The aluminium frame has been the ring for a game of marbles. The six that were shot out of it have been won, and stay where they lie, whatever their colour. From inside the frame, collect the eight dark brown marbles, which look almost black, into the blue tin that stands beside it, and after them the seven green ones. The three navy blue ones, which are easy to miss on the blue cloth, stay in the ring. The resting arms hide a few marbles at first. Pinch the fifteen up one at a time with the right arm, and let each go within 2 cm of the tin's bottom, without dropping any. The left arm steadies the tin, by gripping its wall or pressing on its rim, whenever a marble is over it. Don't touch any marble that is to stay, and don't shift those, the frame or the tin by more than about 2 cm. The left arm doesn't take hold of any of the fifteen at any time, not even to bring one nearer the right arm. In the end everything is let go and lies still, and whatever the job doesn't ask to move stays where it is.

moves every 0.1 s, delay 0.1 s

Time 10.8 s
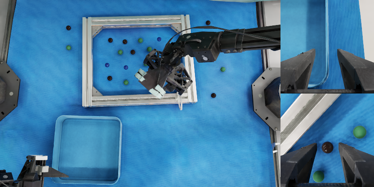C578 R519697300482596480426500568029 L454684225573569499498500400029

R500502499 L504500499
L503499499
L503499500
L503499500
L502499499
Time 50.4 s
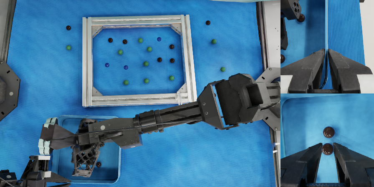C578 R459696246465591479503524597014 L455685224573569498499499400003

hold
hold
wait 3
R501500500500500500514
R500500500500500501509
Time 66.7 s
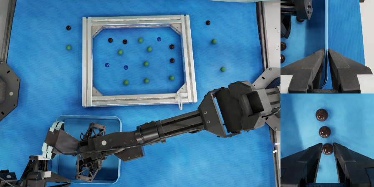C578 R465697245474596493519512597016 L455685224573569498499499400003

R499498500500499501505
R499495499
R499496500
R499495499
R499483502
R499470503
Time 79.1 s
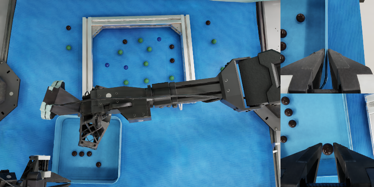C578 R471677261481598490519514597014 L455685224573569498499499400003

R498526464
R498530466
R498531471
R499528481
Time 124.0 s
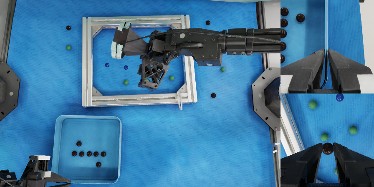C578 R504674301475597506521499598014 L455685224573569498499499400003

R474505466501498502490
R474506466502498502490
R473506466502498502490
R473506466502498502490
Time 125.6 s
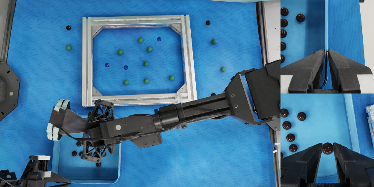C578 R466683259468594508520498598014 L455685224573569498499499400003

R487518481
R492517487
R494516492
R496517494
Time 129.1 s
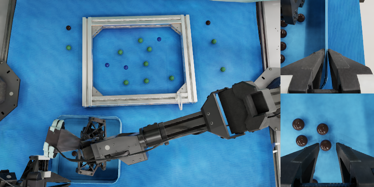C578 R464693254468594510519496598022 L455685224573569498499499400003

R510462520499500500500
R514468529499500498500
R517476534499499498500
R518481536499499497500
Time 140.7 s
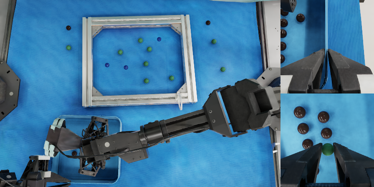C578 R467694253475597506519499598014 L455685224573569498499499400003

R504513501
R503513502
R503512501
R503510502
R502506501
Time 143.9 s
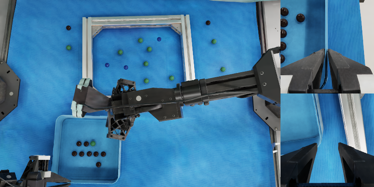C578 R491679279481598506515497599028 L455685224573569498499499400003

R526500534500500500500
R526502533499500499500
R526506532
R526508533
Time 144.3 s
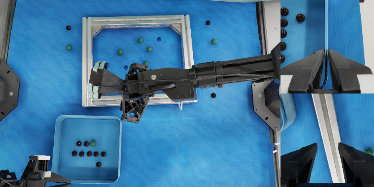C578 R499682289483598505514497599028 L455685224573569498499499400003

R524510531500500500500
R517506522
R514506517
R513507515
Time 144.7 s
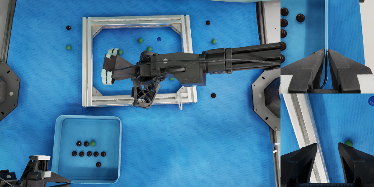C578 R505684296483598505514497599028 L455685224573569498499499400003

R514508516
R513507515
R509504510
R506503508
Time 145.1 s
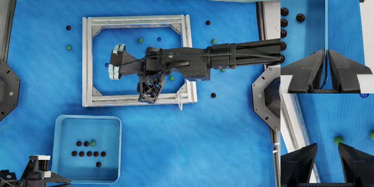C578 R508687300483598505514497599028 L455685224573569498499499400003

R506503507
R507505508
R508505509
R508504509
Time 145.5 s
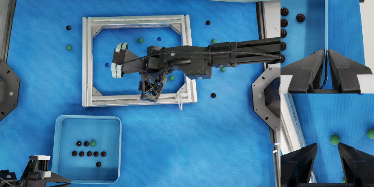C578 R510689301483598505513497599028 L455685224573569498499499400003

R507504508
R505502506
R504500504
R503500503
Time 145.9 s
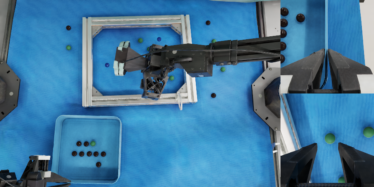C578 R510690302482598505514497599028 L455685224573569498499499400003

R504500503
R504500503
R503499503
R502500503
R501500502
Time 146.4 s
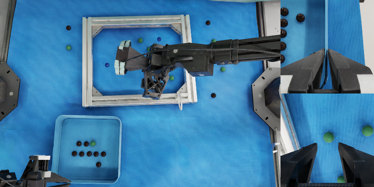C578 R511690303482598505514498599028 L455685224573569498499499400003

hold
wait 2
R499506500
R498512500
R498512500499500499500
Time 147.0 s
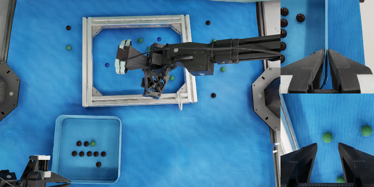C578 R510690303481598505514498599028 L455685224573569498499499400003

R500516500
R500517500
R499516501
R500515500
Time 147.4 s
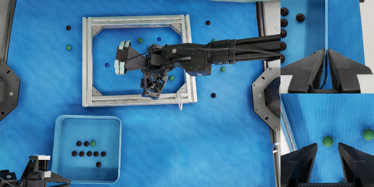C578 R510693303482598504514499599028 L455685224573569498499499400003

R500514500
R499515500
R500515500
R500512500
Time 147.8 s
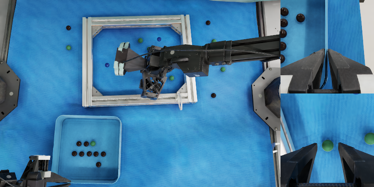C578 R510695303482598504514499599028 L455685224573569498499499400003

R501510500
R501508500
R501508500
R501508500
R501508500
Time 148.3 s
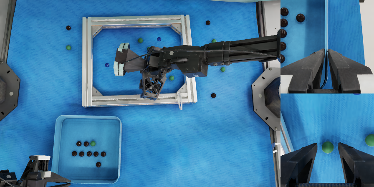C578 R510697303482598504514499599028 L455685224573569498499499400003

R500505500
R500503501
R499500501
R498499500
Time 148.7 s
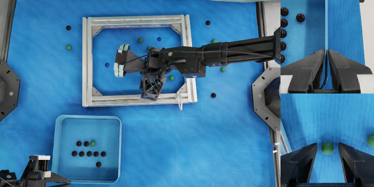C578 R510698303483599504514499599028 L455685224573569498499499400003

hold
R498499500
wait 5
R500500500500500500479
R500500500500500500479
R500500500500500500489
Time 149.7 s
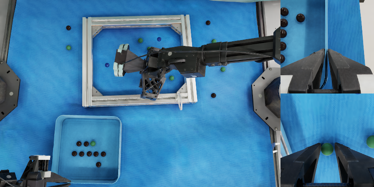C578 R510698303483598504514499599014 L455685224573569498499499400003

R500500500500500500494
R500500500500500500494
R500500500500500500494
R500493500
R500485500
R498473498
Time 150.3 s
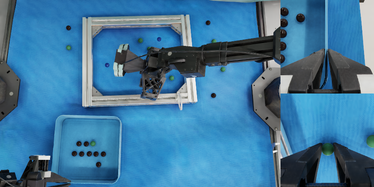C578 R510697303485599504514499599014 L455685224573569498499499400003

R495461496
R491456490
R487454485
R490467486
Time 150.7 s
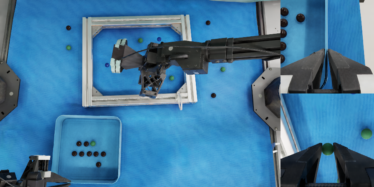C578 R508685301485599504515499599014 L455685224573569498499499400003

R494480490
R497489496
R498491498
R498491499
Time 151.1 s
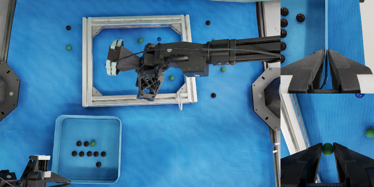C578 R507683300485599504514498599014 L455685224573569498499499400003

R498491499
R498493498
R499496498
R499498498
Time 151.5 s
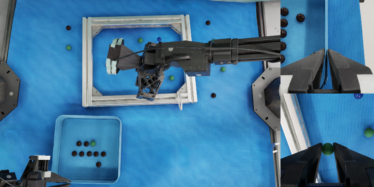C578 R507681300483599504515499599014 L455685224573569498499499400003

R499499499
hold
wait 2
R494495491
R489489483
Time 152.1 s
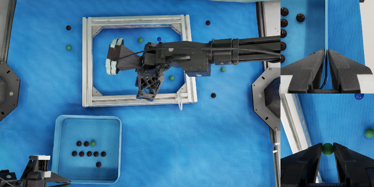C578 R505680298483598504515499599014 L455685224573569498499499400003

R484489474
R482492470
R481499469500500497490
R481504469500501496490
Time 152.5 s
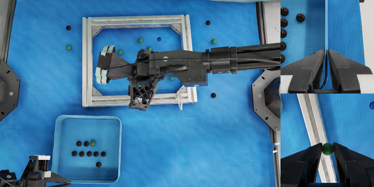C578 R498674288482598504515499599014 L455685224573569498499499400003

R480506469500501496490
R480508470500501497490
R480509469
R480511470501501497490
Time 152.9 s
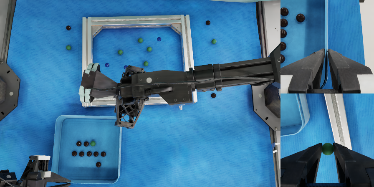C578 R490674277483599504516499599014 L455685224573569498499499400003

R479513470501501497490
R480514470
R480515470
R480518471500501497490
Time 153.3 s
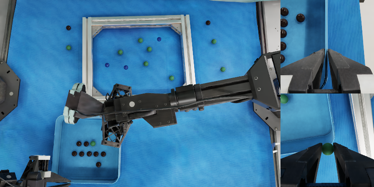C578 R483677266485599504517498598014 L455685224573569498499499400003

R481520472
R481522473
R484527476
R487529480
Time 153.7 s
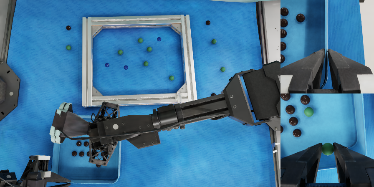C578 R477682257486599504518499598014 L455685224573569498499499400003

R491524487
R494522494
R496520497
R497520498
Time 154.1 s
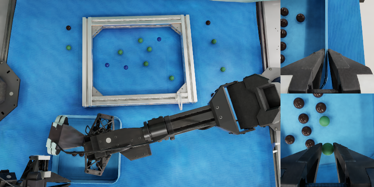C578 R474688253486599504518498598014 L455685224573569498499499400003

R498519499
R498516498
R499514500
R500514500
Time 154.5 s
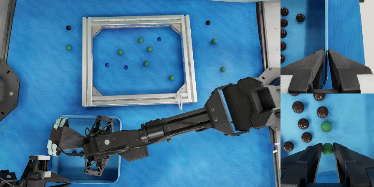C578 R473692252486599504518498598014 L455685224573569498499499400003

R500514501
R501517501
R502514502
R502512502
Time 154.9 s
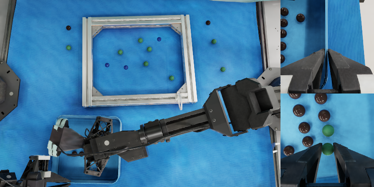C578 R473694252485599504518499598014 L455685224573569498499499400003

R503510502
R504510502
R503509502
R503509502
R503508502
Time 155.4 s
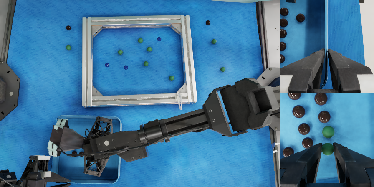C578 R473695252485599504518499598014 L455685224573569498499499400003

R503506501
R502503501
R501502501
hold
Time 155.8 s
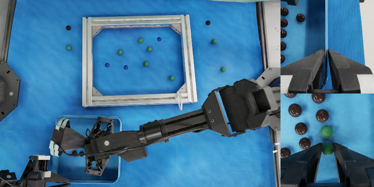C578 R473696252487599505518498598014 L455685224573569498499499400003

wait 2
R500500500500500500514
R500500500500500500508
R499499500500500500505
hold
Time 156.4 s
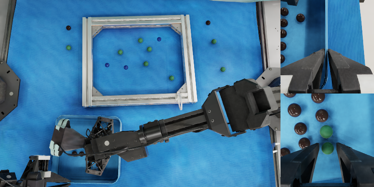C578 R474697252487599505518498598022 L455685224573569498499499400003

hold
R499498500
R499486501
R499474501
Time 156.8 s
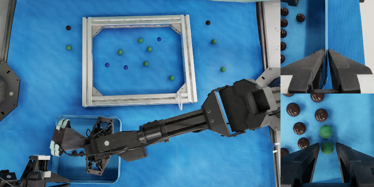C578 R474697253488599505518497598022 L455685224573569498499499400003

R501462506
R502452509
R505450517500500504500
R509455526500501504500
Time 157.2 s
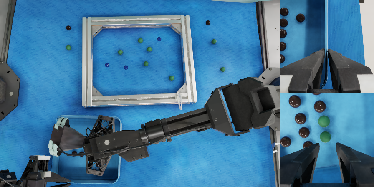C578 R476686255488599505518497598022 L455685224573569498499499400003

R514467535500502503500
R516474539
R517480541500502502507
R518485540500502502507
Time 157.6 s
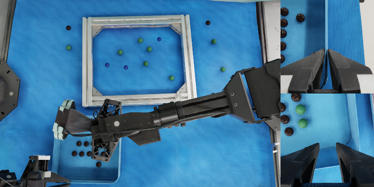C578 R482680267487599506520497598026 L455685224573569498499499400003

R519489539500502503500
R519491537500502503500
R520494538
R520496538500502502500
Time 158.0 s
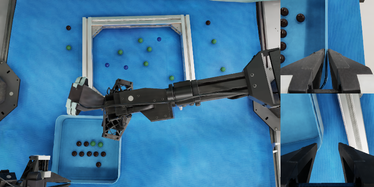C578 R488680277486599506521497598028 L455685224573569498499499400003

R519498538500502502500
R520500539500502502500
R520502537500502502500
R520503537500503502500
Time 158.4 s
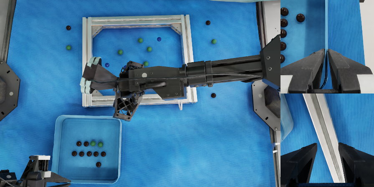C578 R495681290485599506523497597028 L455685224573569498499499400003

R520505537
R520505537
R520507537500502502500
R519507535
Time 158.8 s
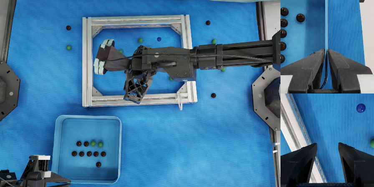C578 R502685303484598507525497597028 L455685224573569498499499400003

R514505524
R512504519
R511505517
R511505516
